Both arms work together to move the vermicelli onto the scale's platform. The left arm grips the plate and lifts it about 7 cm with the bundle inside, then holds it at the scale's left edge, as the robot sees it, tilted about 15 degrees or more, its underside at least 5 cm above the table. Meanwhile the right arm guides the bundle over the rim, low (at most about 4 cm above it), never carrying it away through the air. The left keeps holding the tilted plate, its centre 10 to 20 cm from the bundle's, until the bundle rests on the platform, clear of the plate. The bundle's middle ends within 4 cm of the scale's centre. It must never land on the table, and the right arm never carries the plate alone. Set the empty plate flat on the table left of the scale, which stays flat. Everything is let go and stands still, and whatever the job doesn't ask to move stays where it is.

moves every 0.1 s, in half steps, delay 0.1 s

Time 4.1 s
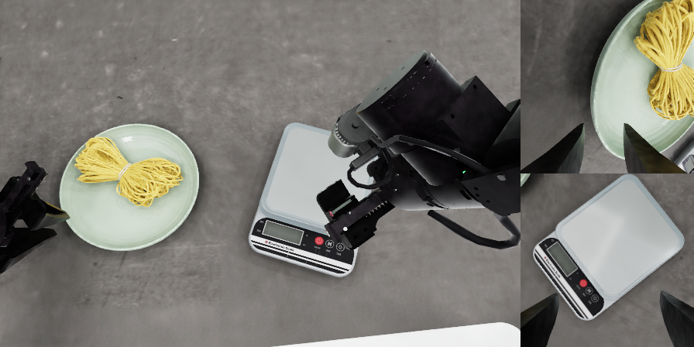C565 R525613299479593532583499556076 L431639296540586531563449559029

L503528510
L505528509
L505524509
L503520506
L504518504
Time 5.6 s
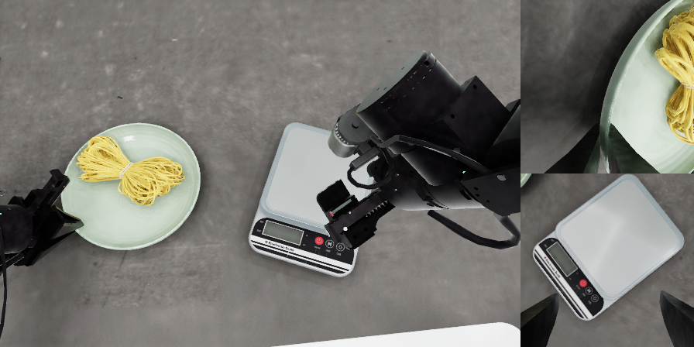C565 R525613299480593532583499556076 L433648299540586532563448557006

hold
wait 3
R487498507499500506500 L502482500
R475496511501500510500 L502464500
R458494519500502516492 L505444507500510500495
R445492524502502520492 L509434511500518498495
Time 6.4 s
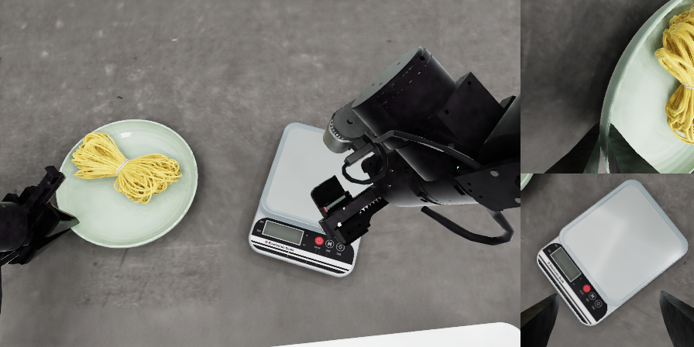C565 R522613301476592532583502555072 L432642300539586533565449556006

R439494525501502522492 L517438514498530498495
R439494525501502524495 L524442517498538496495
R439496525501502524493 L534450518498542498495
R439498525501502524495 L540456517498542500495
R439500525501502524493 L541462515497538508495
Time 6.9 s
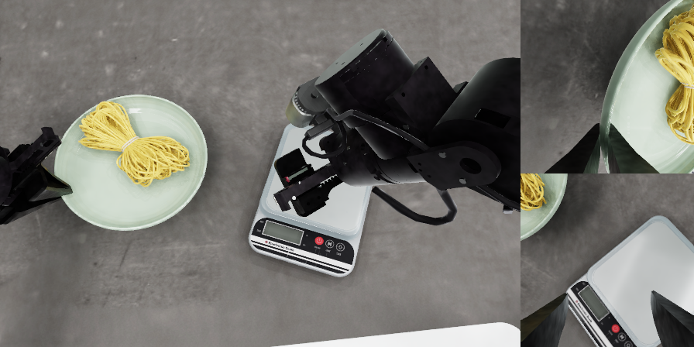C565 R509613307463587533583515553060 L436630306544587521579451537006

R439502525501500524495 L539464515496534514495
R439504525501500524495 L537466514494530519495
R439506525501502522500 L537470512493528523495
R443510524499502522500 L537474510491526523495
R452510519500500520500 L535478508492522521495
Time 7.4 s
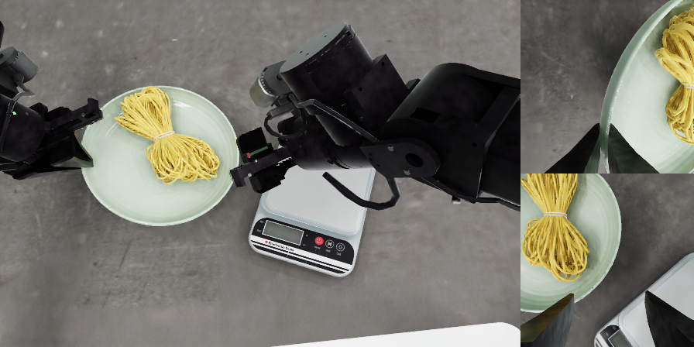C565 R495616313450579535581528552053 L444622312532594509593467516006

R462506516500500516500 L528484503492516517495
R470506513501500512500 L524488501492512513495
R477506509501500510500 L522492501493510509495
R479506508501500508500 L520492500495508507495
R483506506501500508500 L518492498495506506495
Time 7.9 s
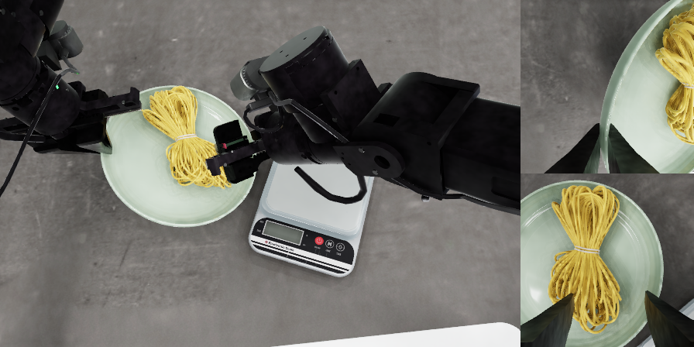C565 R489617316443574536578535551053 L449620314521598503598479506006

R483506504499500508500 L516492498495504506495
R483506504499500506500 L516494498493504505495
R485506504499498506500 L516494498493504505495
R488504503 L514494498496504504495
R492500501 L509496495
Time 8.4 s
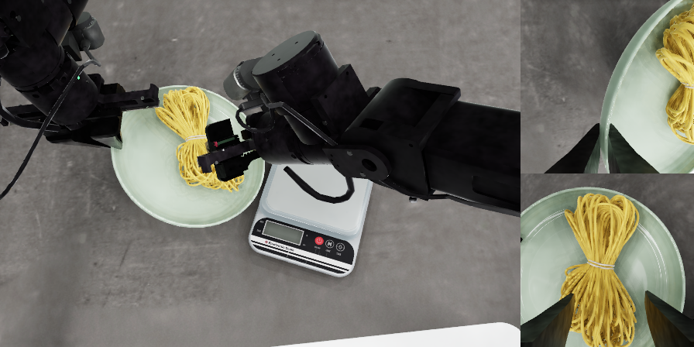C565 R486619317441572536577538551053 L452618316516599501599484502006

R496502502 L505498494
L505498494
L505498494
L505498494
L504498496
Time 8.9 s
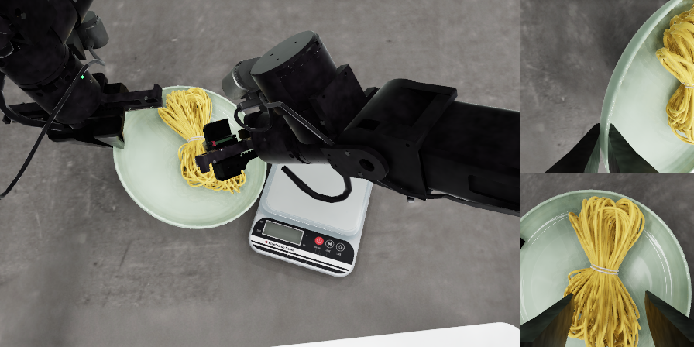C565 R486619317440572535577539551053 L452618315516599500599484501006

L504498498
hold
hold
hold
hold
hold
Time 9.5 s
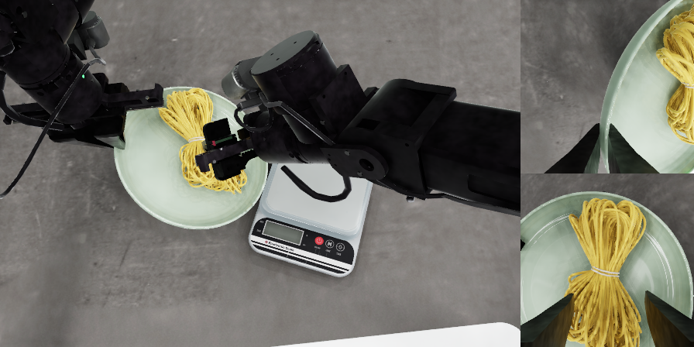C565 R486619317440572535577539551053 L453618315516599500599484502006

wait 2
R489506505500502500500
R479510510
R470516515502504502500
R472514517504506502500
R476514515
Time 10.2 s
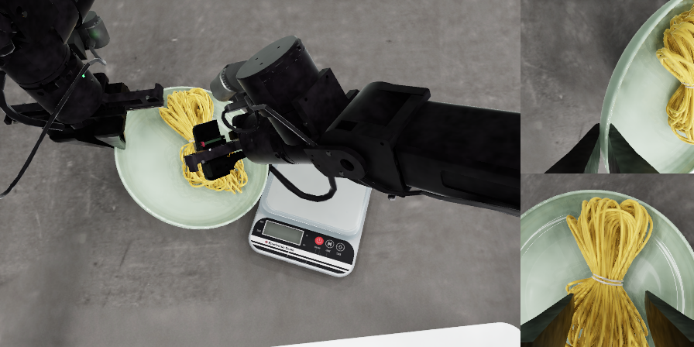C565 R482623319440572536577539550053 L453618315516599499599484502006

R485504510
R487502509
R487504509
R487506509
R487506509
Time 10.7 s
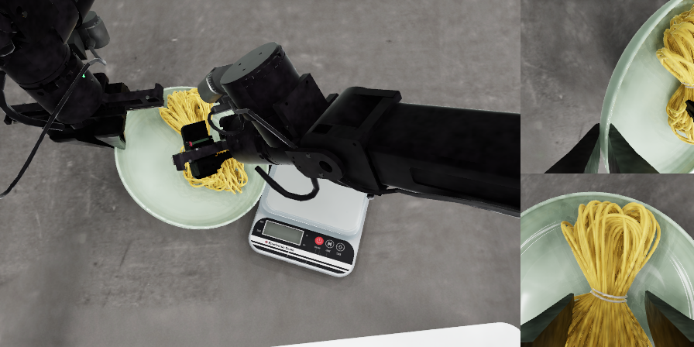C565 R479626321441572537578539549053 L453618315516599499599484502006

R487504509
R487506509
R489504507
R493500505502502500460
R496496502502502500460
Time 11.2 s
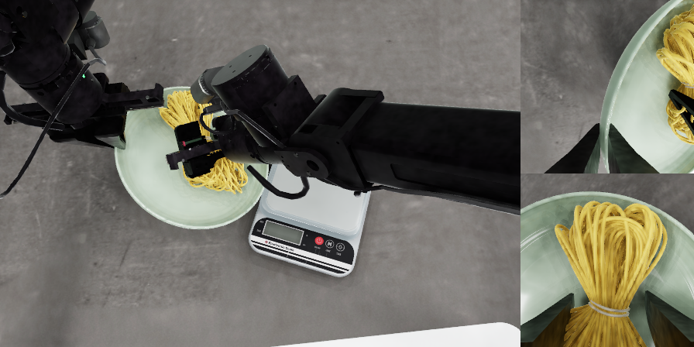C565 R476628322440571537577539550038 L453618315517599499599484502006

R500498502502500500462
R500498502500500500467
R498498502500500500467
R500498502500500500467
hold
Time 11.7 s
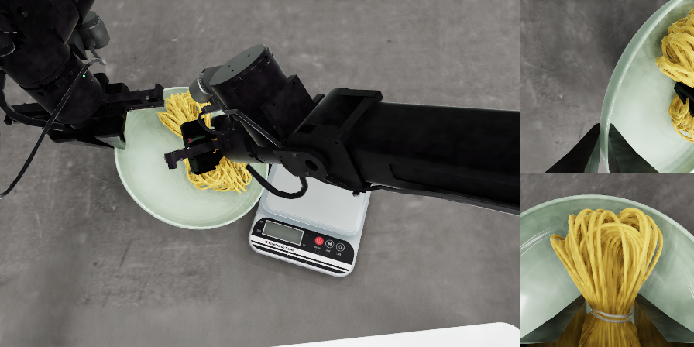C565 R476628323441571537578539549034 L453618315516599499599484502006

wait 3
R502488500
R508480499
R514464498
R520456498
R535462496500500498490
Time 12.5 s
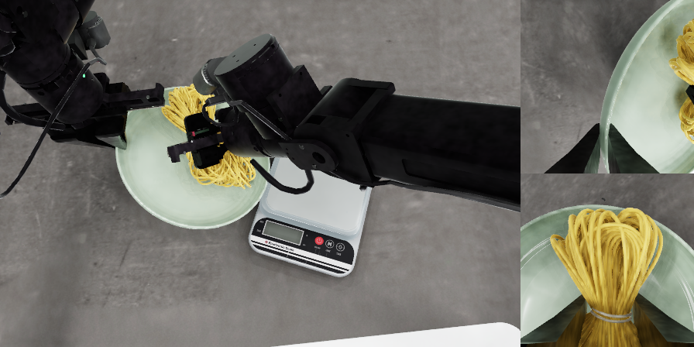C565 R479622323441571538578539549034 L453618315517599499598483502006

R549476494501500494490
R562498489500498486490
R566518487498498480490
R566524486497498475490
R566524487499500472490
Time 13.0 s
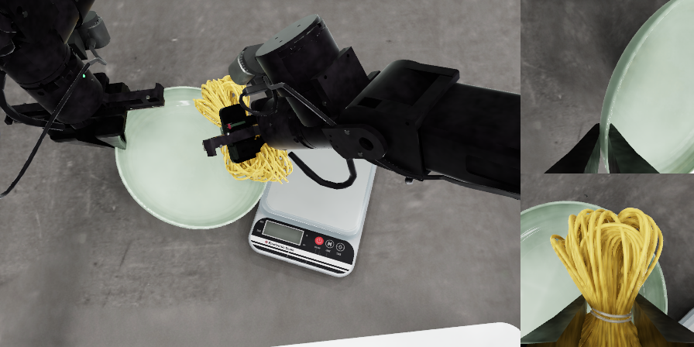C565 R492620321448577537582532548034 L453618315517599499599483502006

R568522490499500470490
R568524490499500470490
R570526490499500474490
R572524490499500476490
R563534491500500480490
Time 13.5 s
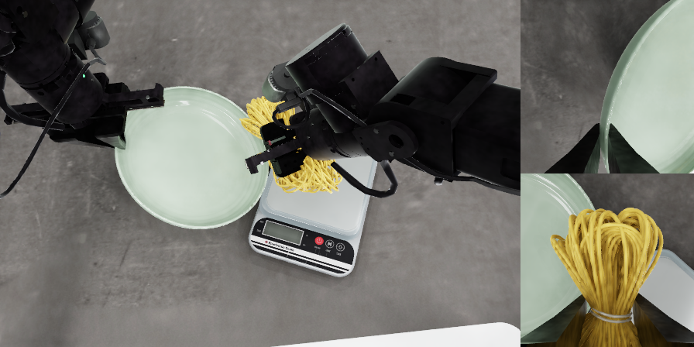C565 R508625319466587536587515547034 L453618315517599499599483502006

R549542492500498486490
R529532493501498492490
R514524500
R508526501
R508528501502500498490
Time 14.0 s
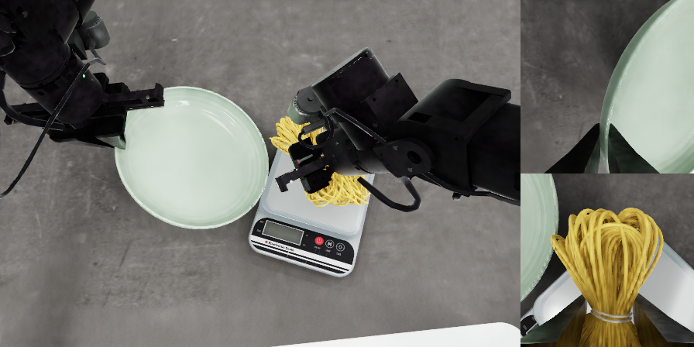C565 R515633318471589536588509547033 L453618315517599499599483502006

R506524501
R504518500
R504516500
R504516500
R506516499
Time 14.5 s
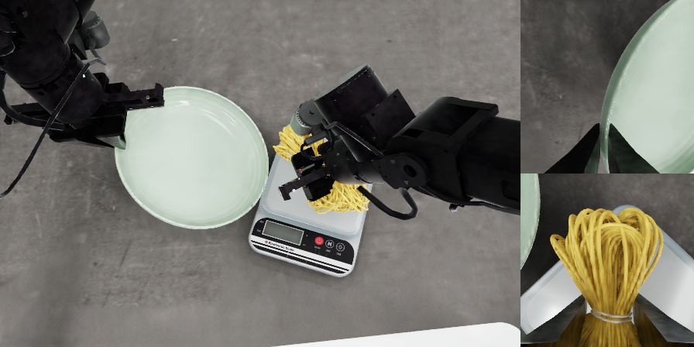C565 R516638318471589536588509547033 L453618315517599499599483502006

R506516499
R504512498
R502506500
hold
hold
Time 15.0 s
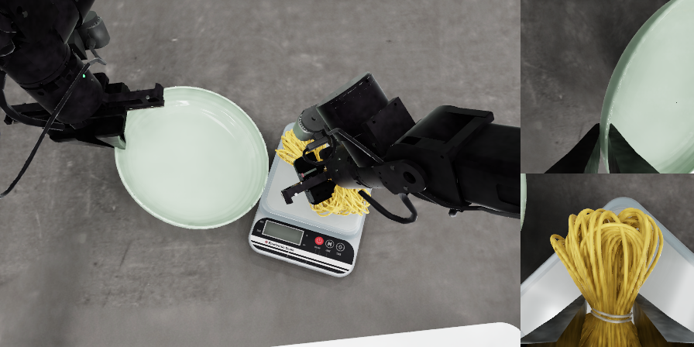C565 R517640318472589537588509547033 L453618315517599499599483502006

hold
hold
R500502498500498500522
R500502498498498500522
R500500498498500500518
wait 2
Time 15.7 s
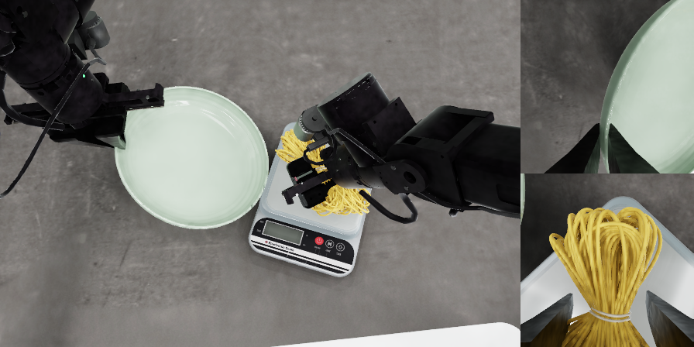C565 R517640318472589537588508548054 L453618315517599499599483502006

hold
hold
R502476498
R504452496
R511422491500500500505
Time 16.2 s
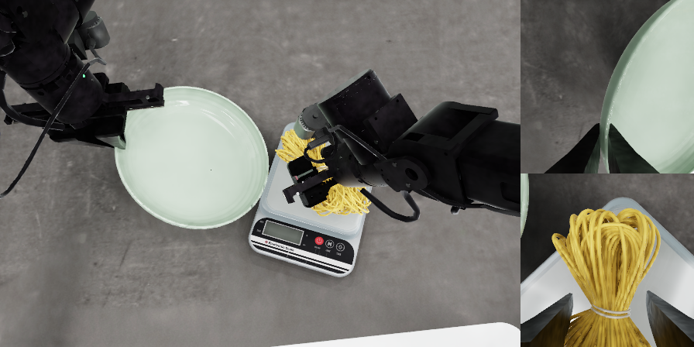C565 R517636318471588537587509548055 L453618315517599499599483502006

R520410484500500498505
R533410474498500498509
R544418467496500498507
R533454476
R516488488
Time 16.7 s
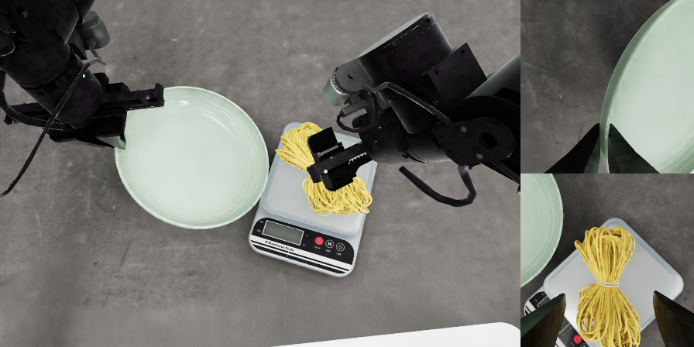C565 R523614314470588538588509547066 L453618315517599499599483502006

R504506496
R502504500
hold
hold
L486508496498500496495
L473516493499500490495
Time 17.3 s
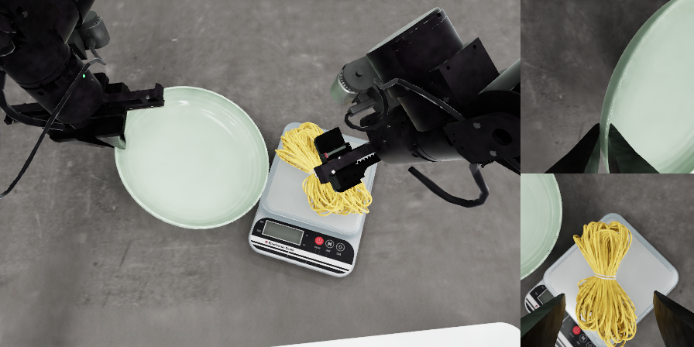C565 R523615313472589536588509547066 L452618315517599499599483502006

L461532489498498480495
L461542489499500472495
L467552492502502468495
L477554493504504466495
L484556496504504466495
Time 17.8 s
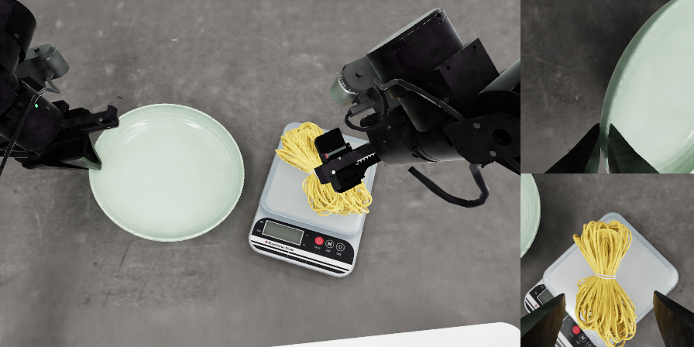C565 R523616313472589536588509547066 L442630312535594499594465504006

L490554497503502470495
L498536500503502478495
L502528500502502484495
L504528500501502488495
L502532496499500492495
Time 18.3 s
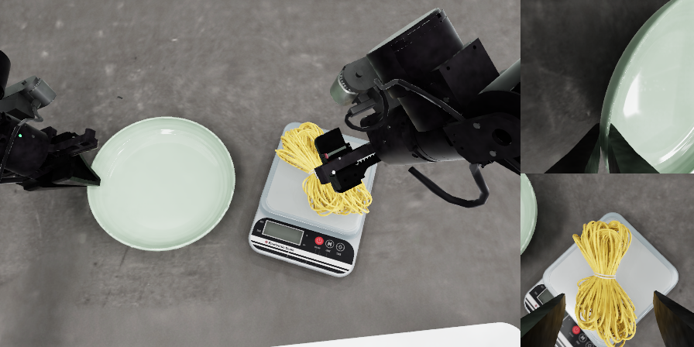C565 R523616313472589536588509547066 L439640311547588500588453503006

L502524496499500492495
L502518498499500492495
L504516498499500492495
L506516497499500494495
L506514497499500494495
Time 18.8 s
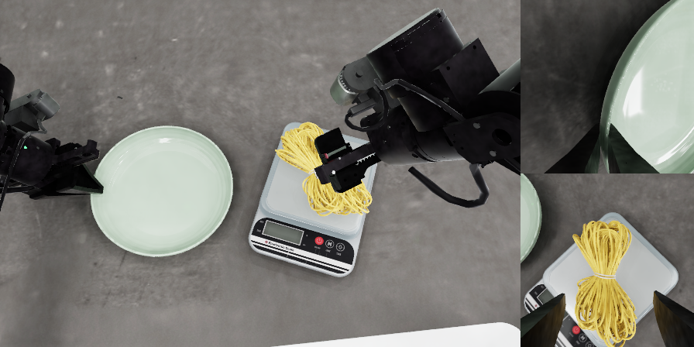C565 R523616313472589536588509547066 L439645311549587500587451503006

L506514497499500494495
L506512497499500494495
L505506494
L504502496
L504502496
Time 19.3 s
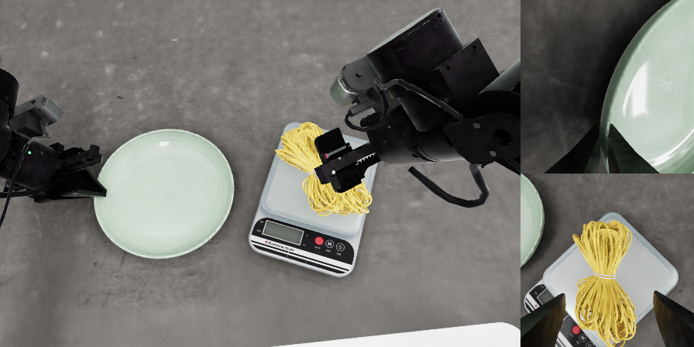C565 R523616313472589536588509547066 L439647311549587500587451502006

L504502496
L504502496
L502500496
hold
hold
hold
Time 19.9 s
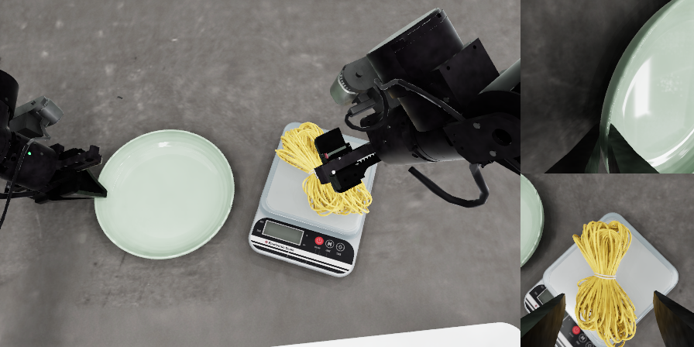C565 R523616313472589536588509547066 L439648311550586500586450502006

hold
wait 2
L500500500500500500517
L500500500500500500517
L498502500500500502512
L496504500
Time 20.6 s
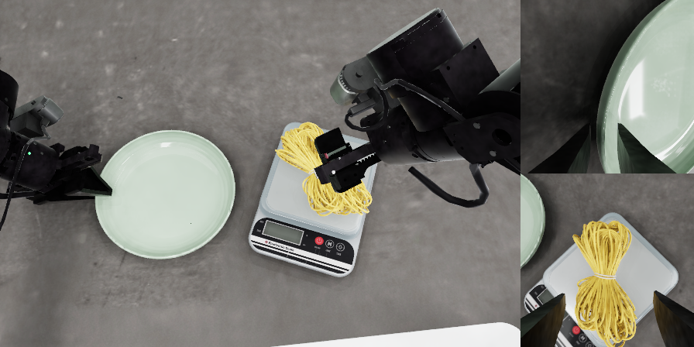C565 R523616313472589536588509547066 L440647311552585500585448503021

L496504500
L496502498
hold
L490480499
L480460500
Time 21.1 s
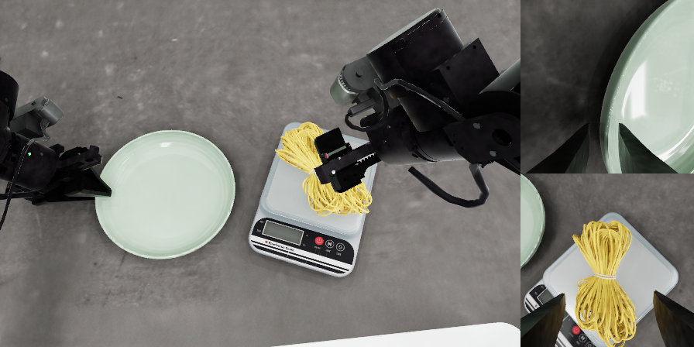C565 R523616313472589536588509547066 L439647311551586500586449503022

L476430501500500500512
L478412497500500500512
L489402495500502500523
L497402494498502500518
L501440494498500500509
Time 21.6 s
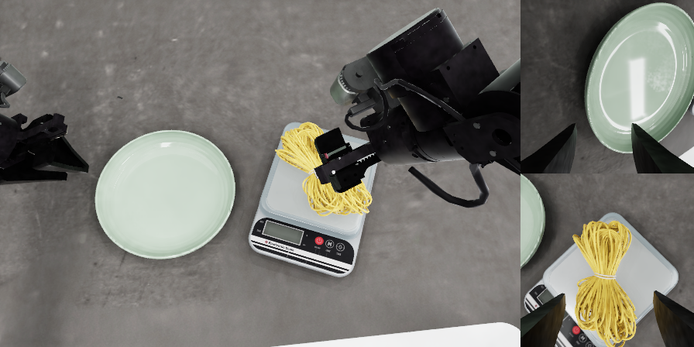C565 R523616313472589536588509547066 L435627312551586501586449502049

L501478494
L500498496
hold
hold
hold
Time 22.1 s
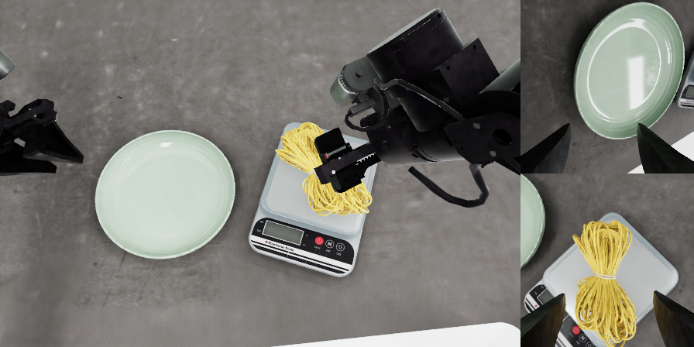C565 R523616313472589536588509547066 L435624311551586500586449502049

hold
hold
hold
hold
hold
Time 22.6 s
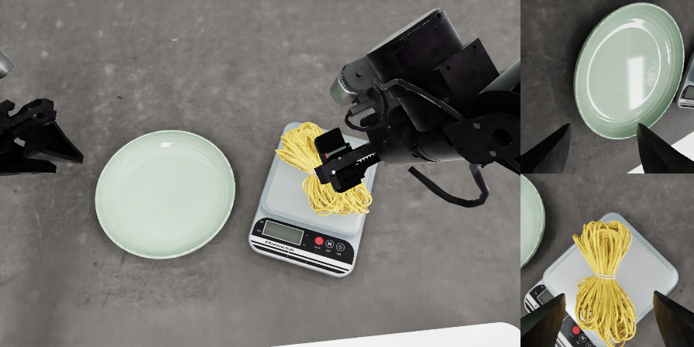C565 R523616313472589536588509547066 L435624311551586500586449503049

hold
hold
hold
hold
hold
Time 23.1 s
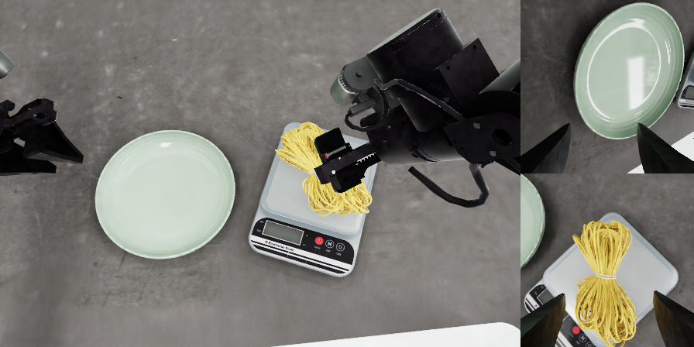C565 R523616313472589536588509547066 L435624311551586500586449503049

done
